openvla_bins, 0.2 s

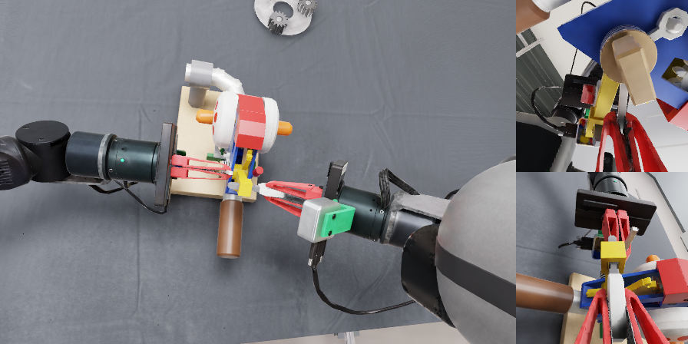R 24 26 518, -92 -24 30, 17 -96 -23, 9. L -49 -1 525, 99 11 7, 11 -99 -3, 3. Camera 700, 24 -32 -92

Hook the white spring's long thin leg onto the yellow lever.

126 128 127 128 128 128 0 128 128 128 128 128 128 0
